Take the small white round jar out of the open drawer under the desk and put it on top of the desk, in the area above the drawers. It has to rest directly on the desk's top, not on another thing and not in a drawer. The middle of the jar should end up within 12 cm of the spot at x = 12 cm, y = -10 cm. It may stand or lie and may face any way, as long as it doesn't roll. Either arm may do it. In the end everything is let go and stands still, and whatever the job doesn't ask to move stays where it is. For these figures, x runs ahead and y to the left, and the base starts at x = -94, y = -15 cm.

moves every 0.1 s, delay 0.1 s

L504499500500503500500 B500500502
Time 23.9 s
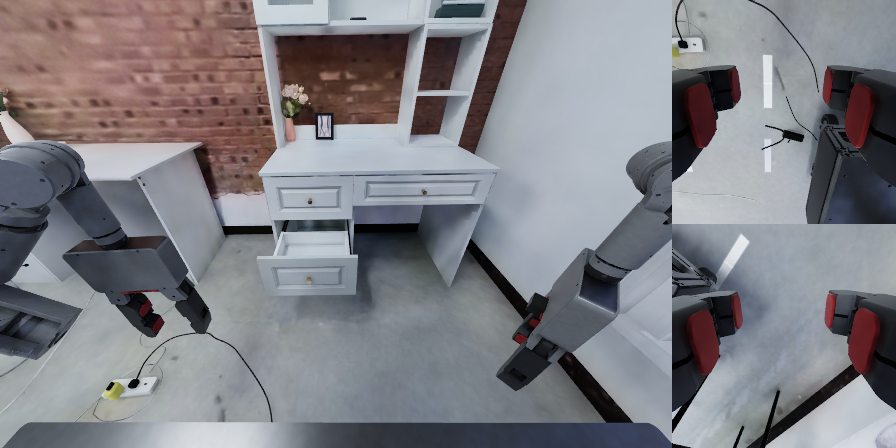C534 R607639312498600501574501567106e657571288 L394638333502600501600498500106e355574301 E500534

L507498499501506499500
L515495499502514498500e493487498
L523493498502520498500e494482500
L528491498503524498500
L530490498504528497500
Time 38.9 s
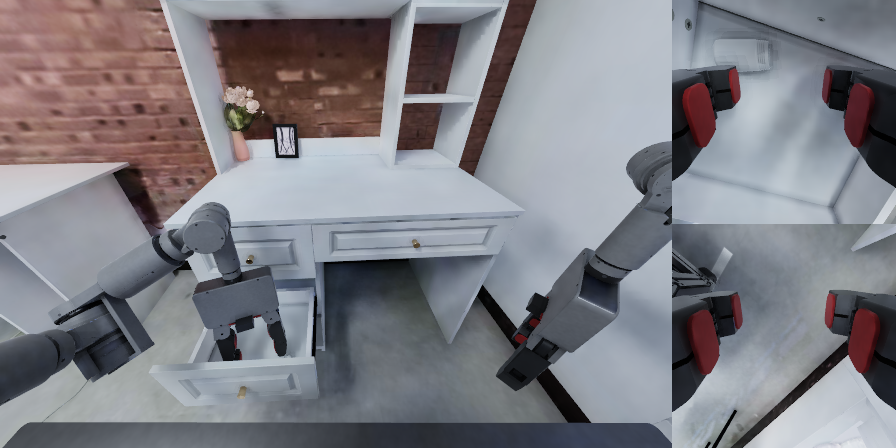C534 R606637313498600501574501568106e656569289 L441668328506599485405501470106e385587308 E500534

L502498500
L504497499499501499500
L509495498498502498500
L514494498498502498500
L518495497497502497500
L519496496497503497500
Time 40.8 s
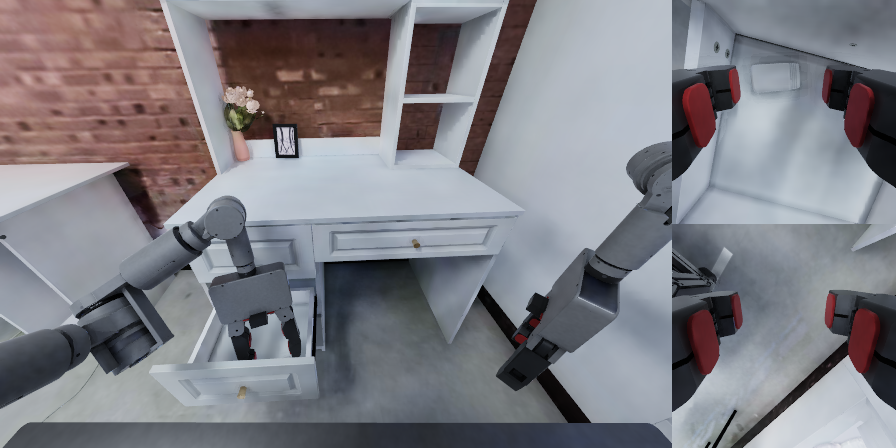C534 R606637313498600501574501568106e656569289 L452666326511597478404505474106e393585310 E500534

L500502500
L500502499
L500502499
L501502500
L500503500
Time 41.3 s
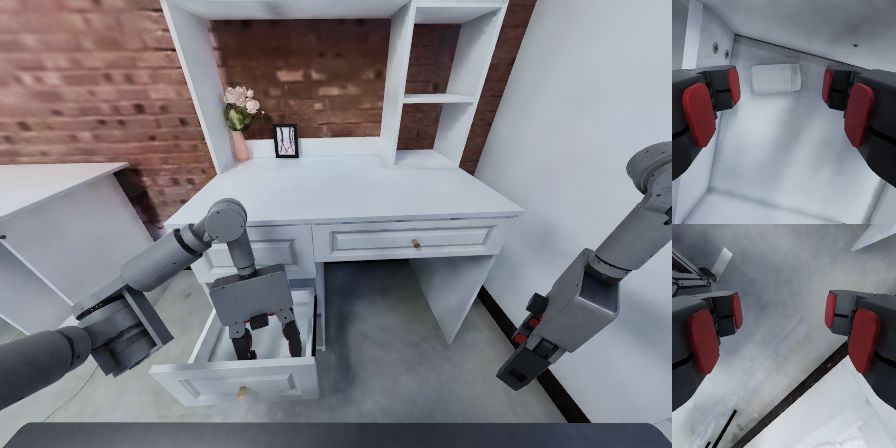C534 R606637313498600501574501568106e656569289 L453667326511597478403506475106e393586309 E500534

L500503500
L500502499
L501502499
L501503500
L500503500
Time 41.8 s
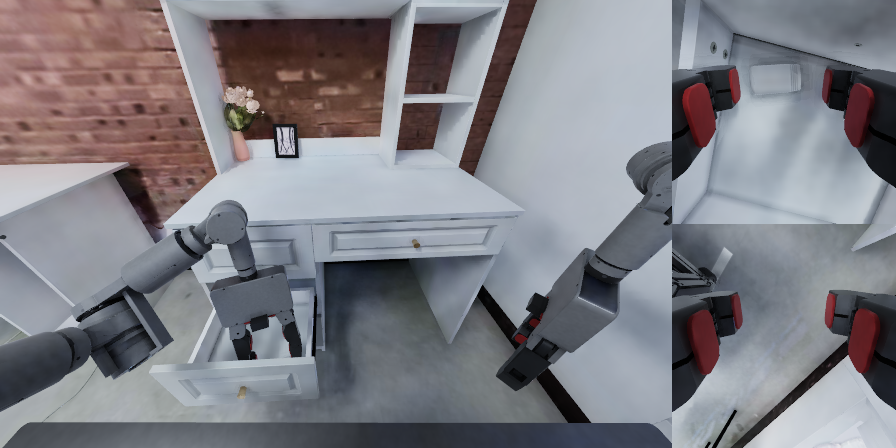C534 R606637313498600501574501568106e656569289 L453668325511597478403505474106e392587309 E500534

L500502500
L501502500
L500502499
L500502499
L500503500
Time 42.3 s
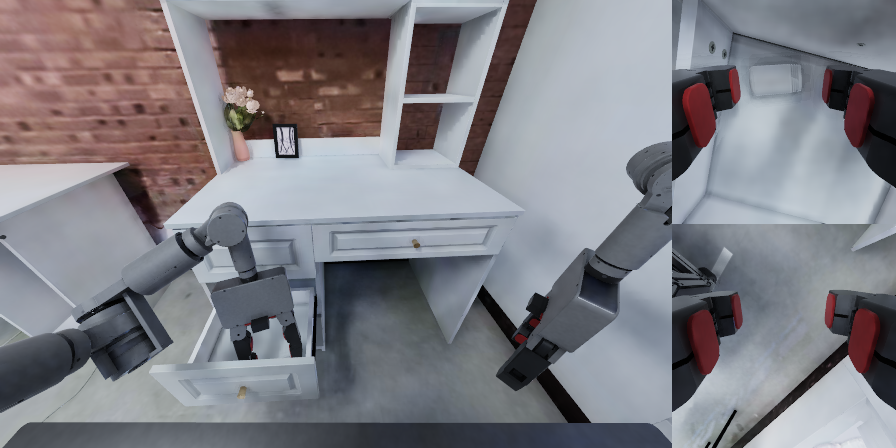C534 R606637313498600501574501568106e656569289 L453669325511597478403505474106e393588309 E500534

L500503500e504505498
L501502499e504506498
L501503499
L500502500
L500502500
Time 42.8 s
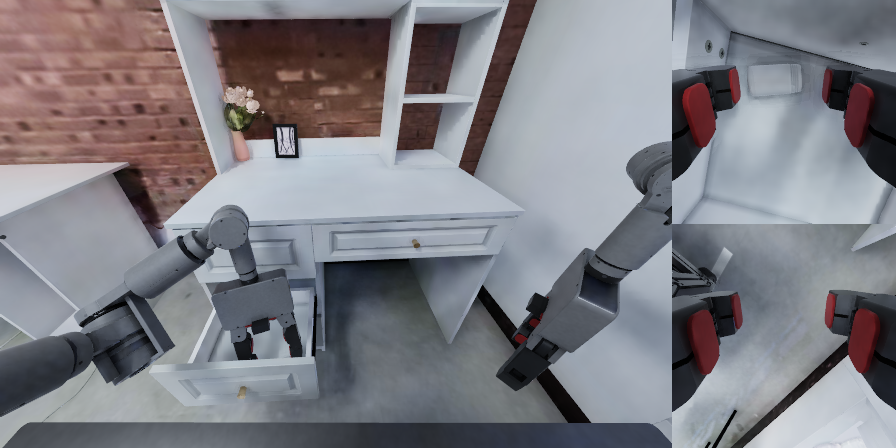C534 R606637313498600501574501568106e656569289 L453671325511597478404505474106e393589308 E500534

L500502500
L500503500
L501503500
L501502499
L500502499
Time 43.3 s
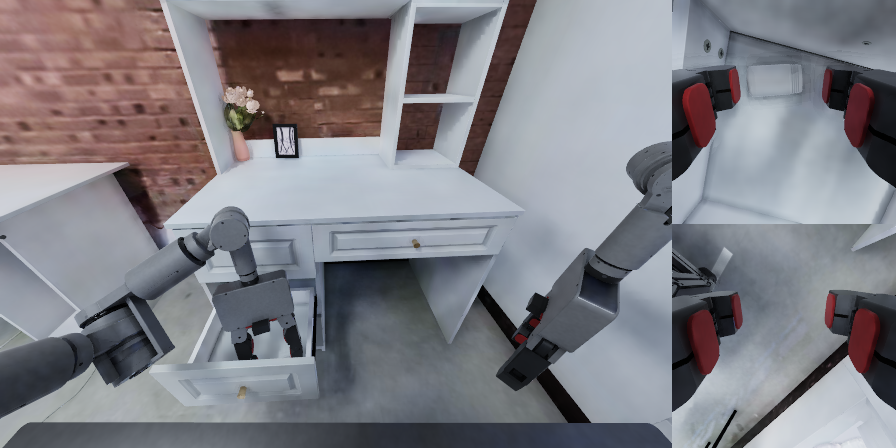C534 R606637313498600501574501568106e656569289 L453672325511597478404505474106e393590308 E500534

L500503500
L500503500
L501502499
L501502499
L500502500
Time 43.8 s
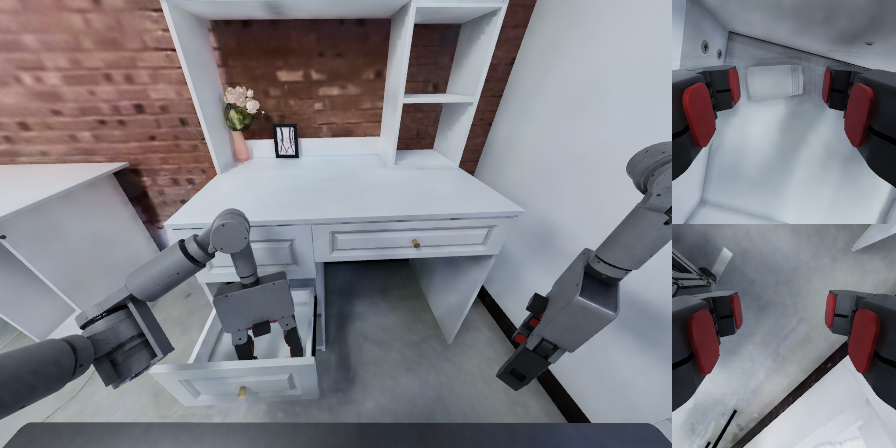C534 R606637313498600501574501568106e656569289 L453673324511597478403505475106e393591307 E500534

L500502500
L501503499
L501503499
L500503500
L500502500
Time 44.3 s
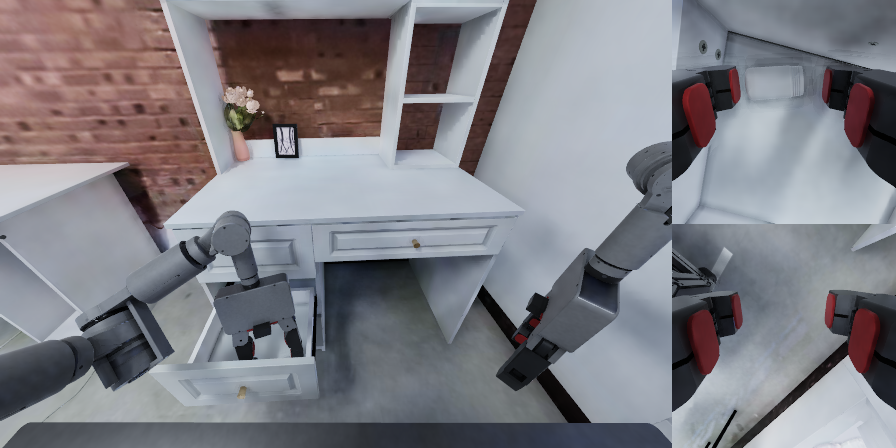C534 R606637313498600501574501568106e656569289 L454674324511597478403505474106e393592307 E500534

L500502499
L500502499
L500503500
L501503500e504505498
L501502500e504506497
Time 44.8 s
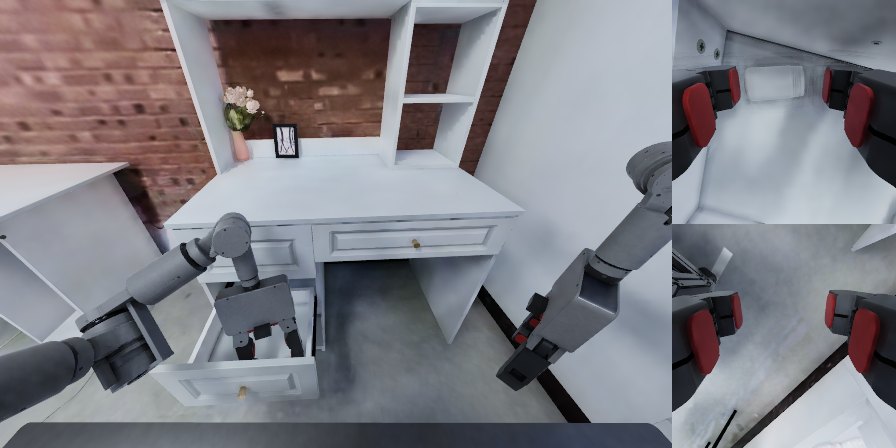C534 R606637313498600501574501568106e656569289 L454675324511597478404505474106e393593307 E500534

L500502499
L500503499
L500503500
hold
hold
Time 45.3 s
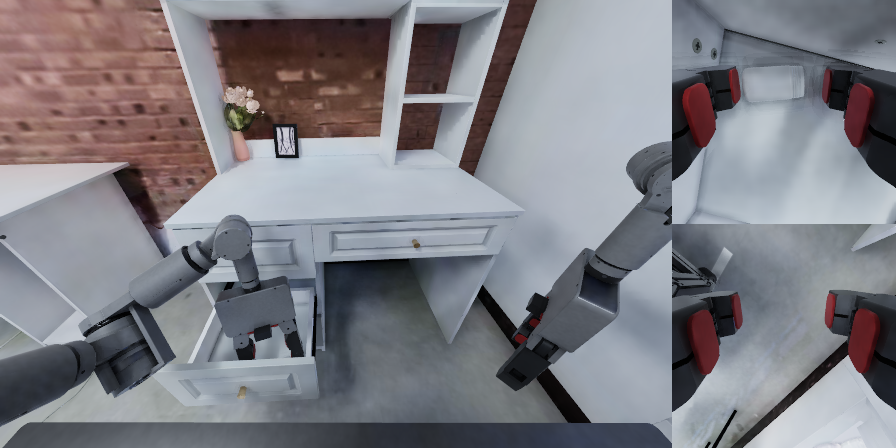C534 R606637313498600501574501568106e656569289 L454676324511597478403505475106e394594306 E500534

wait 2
L500500500501500500460
L500500500501500500460
L500500500500500500460
L500500500500500500460
L500500499500500500460
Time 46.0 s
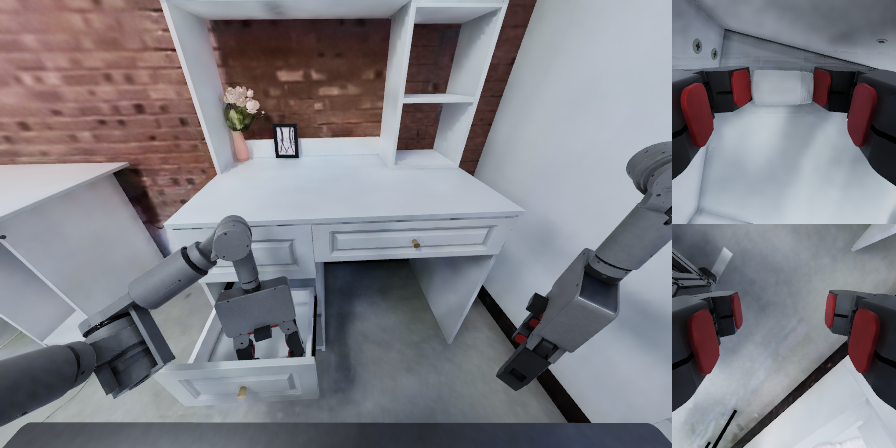C534 R606637313498600501574501568106e656569289 L454676324511597479403506475054e394594306 E500534

L500499500500500500460
L500499500500500500460
L500500500500500500460
L500500500500500500460
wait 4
L500497500
L499494501
L499484503
L498476505
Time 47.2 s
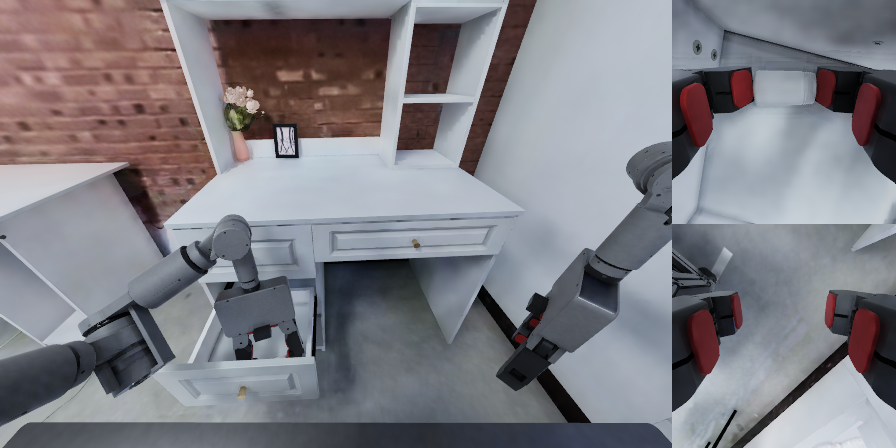C534 R606637313498600501574501568106e656569289 L453674324511597478403505475053e393592307 E500534

L497465506500497499490
L496457507501496498490
L496452509501493495490
L496450509501490494490
L495451509502487492490
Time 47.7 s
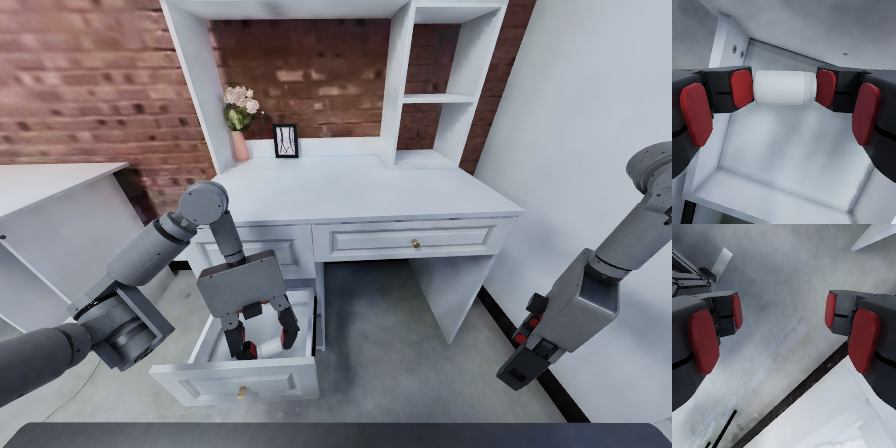C534 R606637313498600501574501568106e656569289 L452654327518596481406511466053e390585309 E500534

L495452508503485490490
L495457507502484490490e467492495
L496462506502483490490e466494493
L496463506501483489490
L497462505500484488490
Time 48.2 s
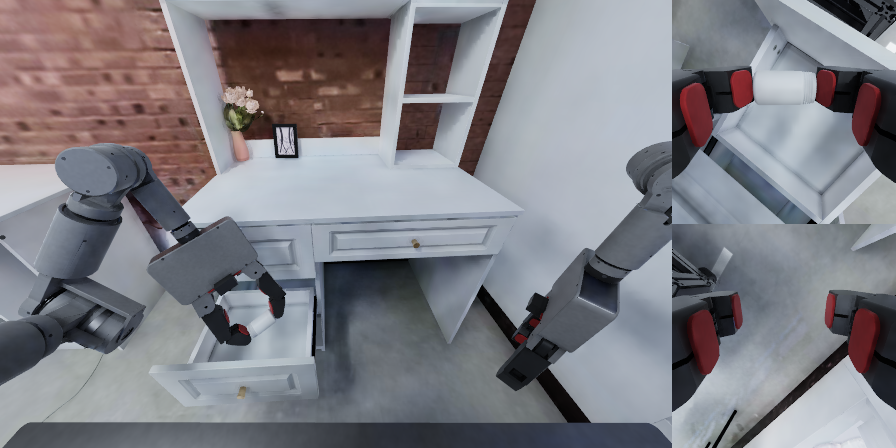C534 R606637313498600501574501568106e656569289 L450630331539592493424528442053e376580307 E500534

L498461505498485488490
L498461505497486487490
L499460505496486486490e475497489
L499459505495487486490e477497489
L499459505494488486490
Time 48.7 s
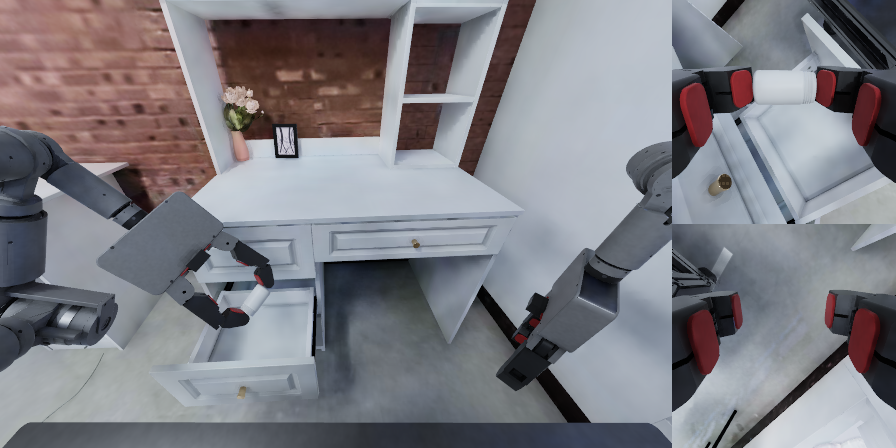C534 R606637313498600501574501568106e656569289 L449609334561579503452540422053e365580302 E500534

L500459504493488485490
L501460504492489485490
L501460504492490485490
L501461505492490484490
L501462507491490484490
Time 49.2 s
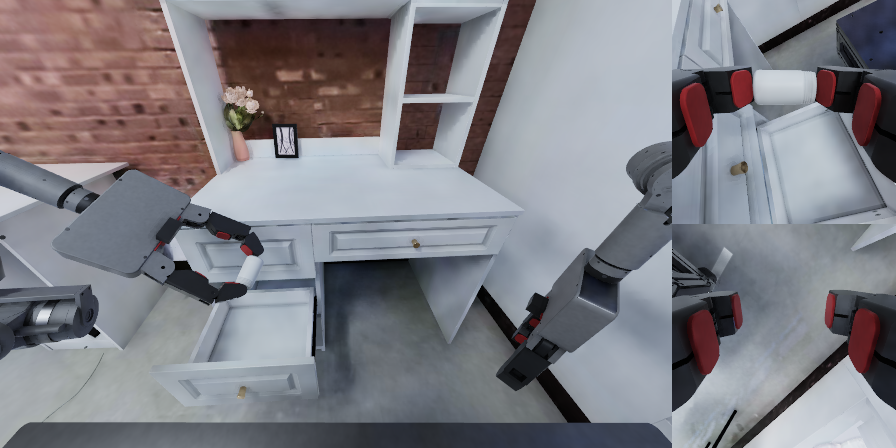C534 R606637313498600501574501568106e656569289 L450586337580560509481538410053e358581298 E500534

L501463511491489485490
L501464515491489486490
L501467522491488487490
L501469528491487488490
L501475538492486490490
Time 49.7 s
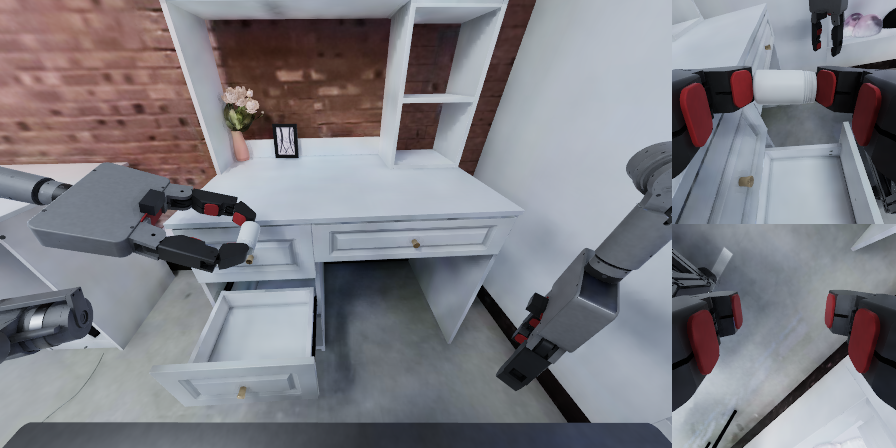C534 R606637313498600501574501568106e656569289 L450567345590539519510523403052e356584295 E500534

L502480546492486492490
L502488550493487495490
L501496552494488498490
L501501551494488500490
L501504551493488500490
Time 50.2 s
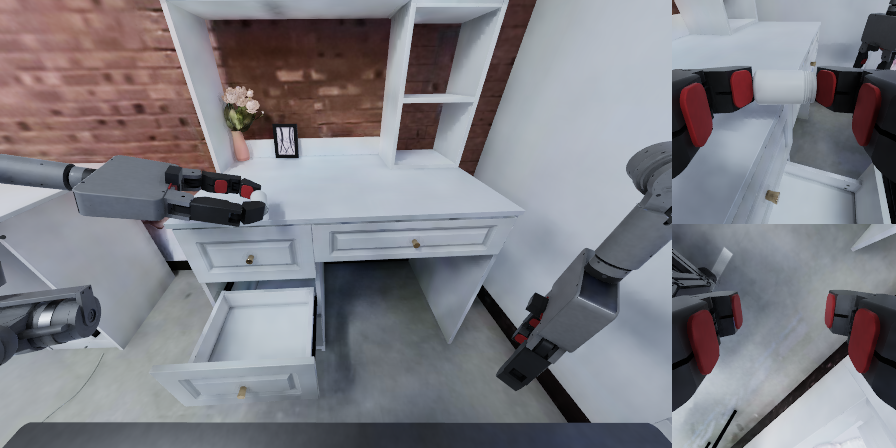C534 R606637313498600501574501568106e656569289 L451560370587533536535508407052e359583297 E500534

L501509545494490501490
L501513539495491503490
L500515528496493503490
L499516519497495503490
L500513510498498503490
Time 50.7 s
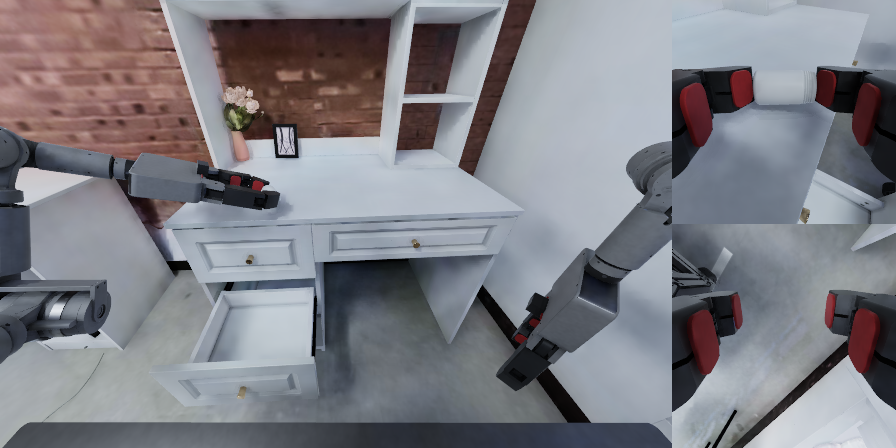C534 R606637313498600501574501568106e656569289 L451567391578541547551501414052e363579302 E500534

L500508504
L500503502
hold
hold
hold
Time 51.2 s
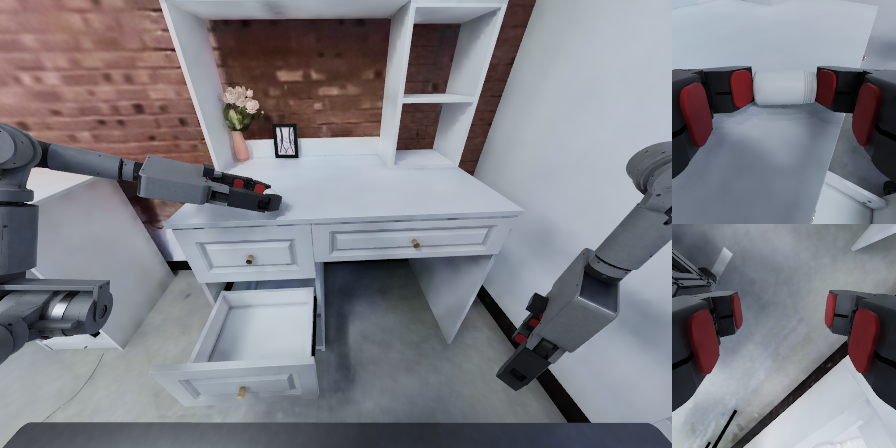C534 R606637313498600501574501568106e656569289 L451570393578542547551501414052e364579302 E500534

L500501500
L500501500
L500502500
L500502500
L500502500
L500503500
L500503500
L500502500
L500502500
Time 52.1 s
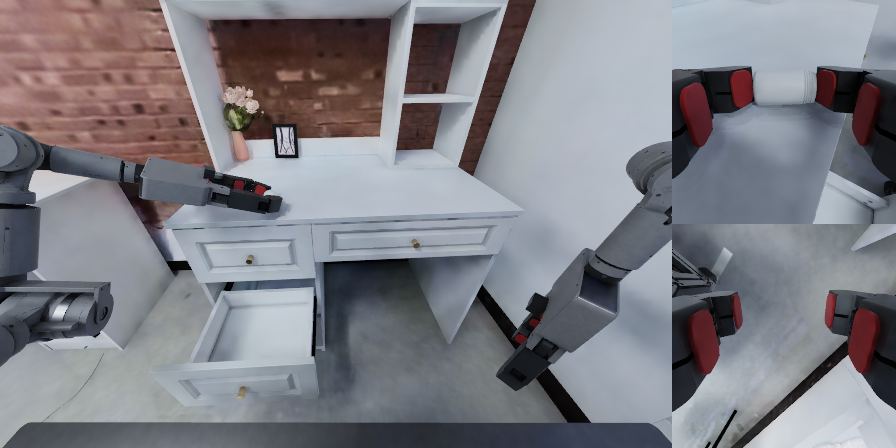C534 R606637313498600501574501568106e656569289 L451571393578542547551500414052e364580302 E500534

L500503500
L500503500
L500500500
L500500500
hold
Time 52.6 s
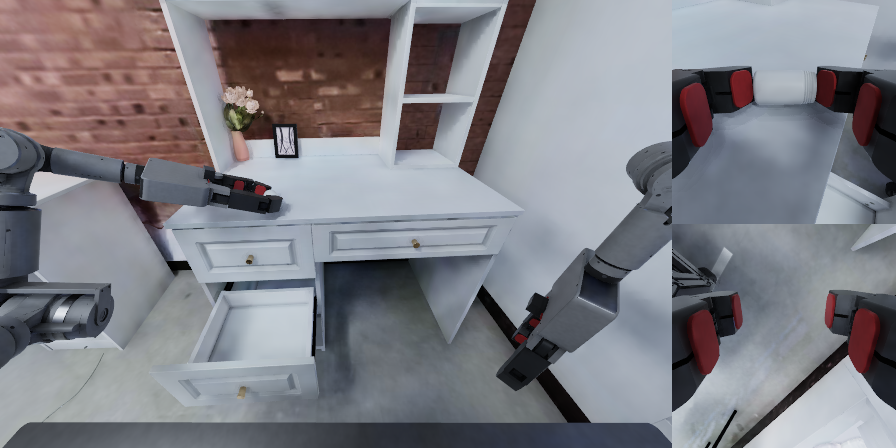C534 R606637313498600501574501568106e656569289 L451571393578542547551501414052e364580302 E500534

hold
L500501500500500500540
L500500500500500500540
L500500500500500500540
L500500500500500500520
L500500500500500500529
L500500500500500500505
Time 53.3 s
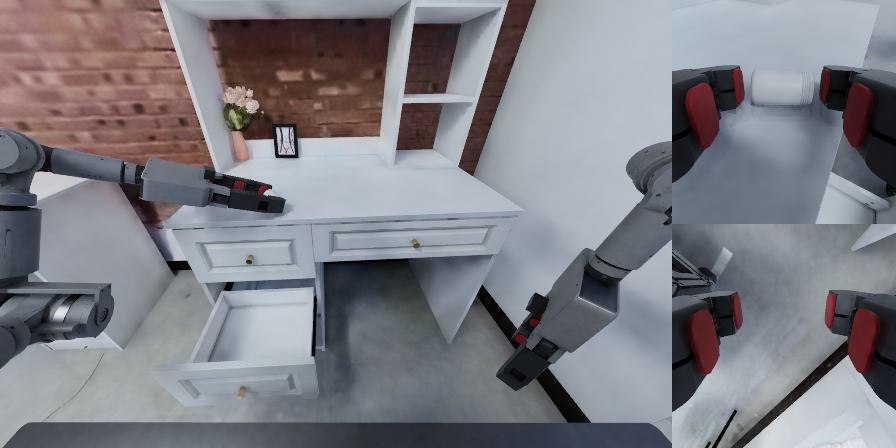C534 R606637313498600501574501568106e656569289 L451571393578542547551501414106e364580301 E500534

hold
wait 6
L496497497
L491494495
L482486490
L474478485
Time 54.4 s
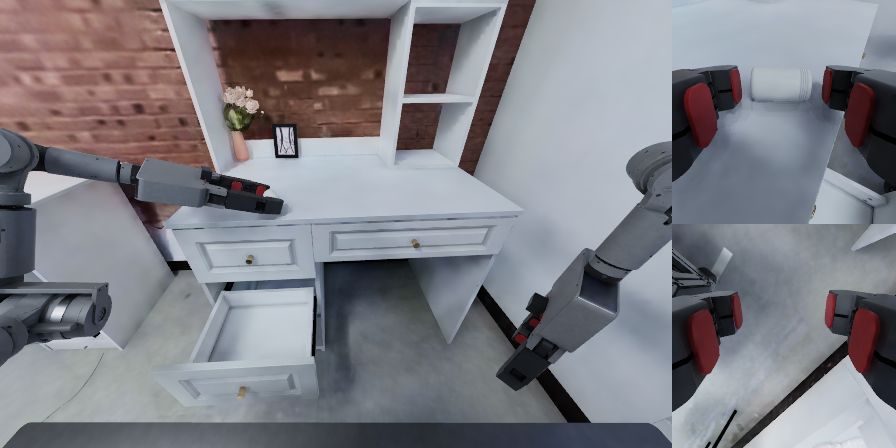C534 R606637313498600501574501568106e656569289 L447569390578542546551501414106e361577301 E500534

L470468482
L468463481
L472464483
L477466486
L485476491e486478492
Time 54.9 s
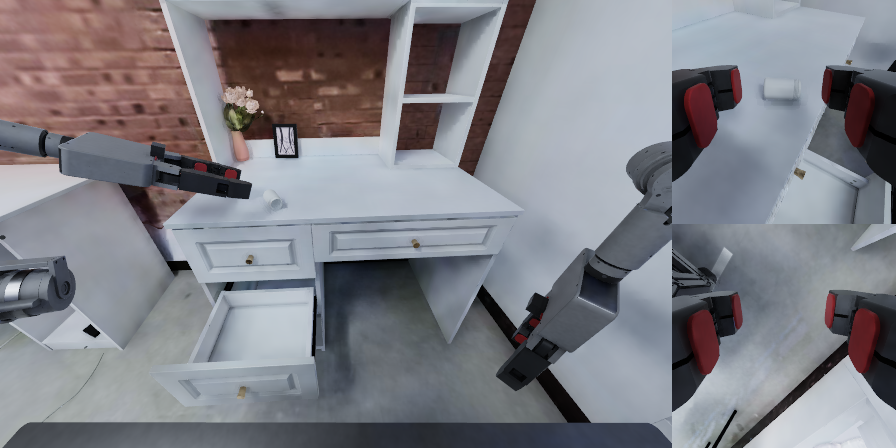C534 R606637313498600501574501568106e656569289 L432551381578542547551501414106e354566298 E500534

L491485494e488486493
L496493497
hold
hold
hold
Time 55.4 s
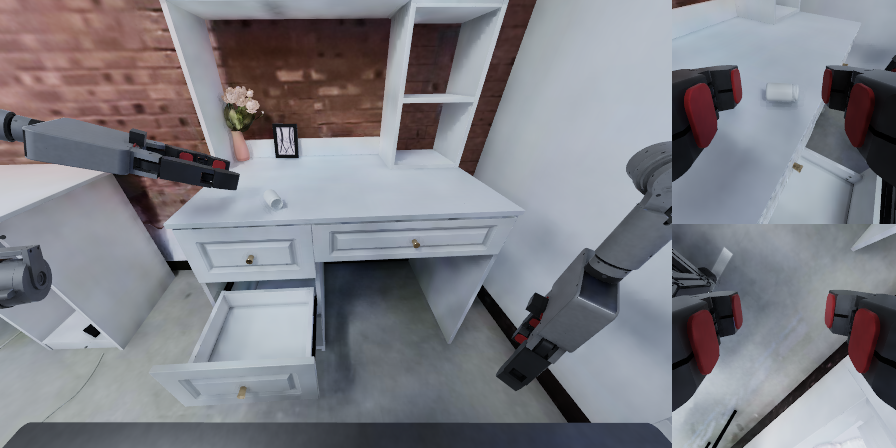C534 R606637313498600501574501568106e656569289 L430547380578542547551501414106e350561297 E500534

hold
hold
hold
hold
hold
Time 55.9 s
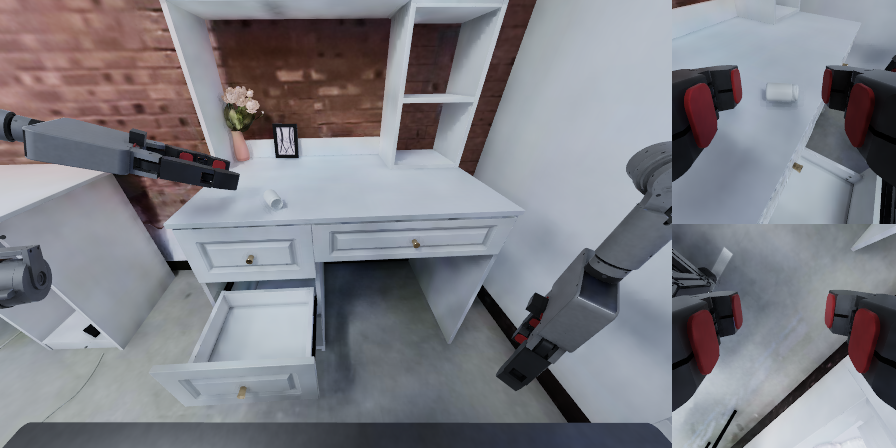C534 R606637313498600501574501568106e656569289 L430547380578542547551501414106e350561297 E500534

hold
hold
hold
hold
hold
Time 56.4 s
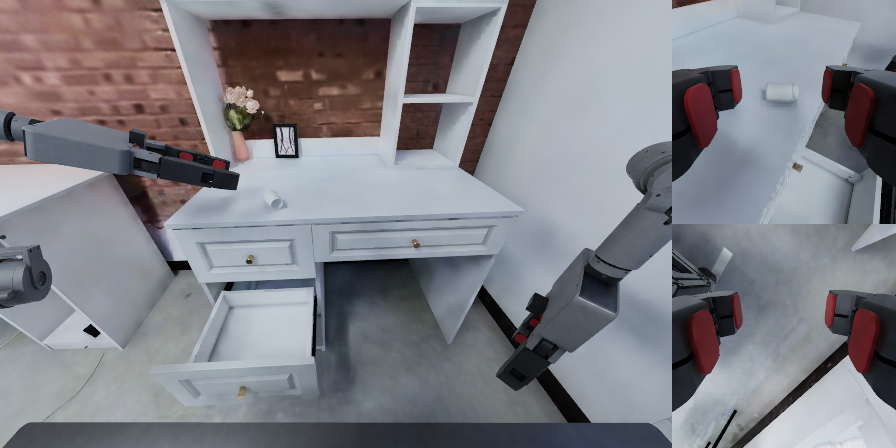C534 R606637313498600501574501568106e656569289 L430547380578542547551501414106e350561297 E500534

done
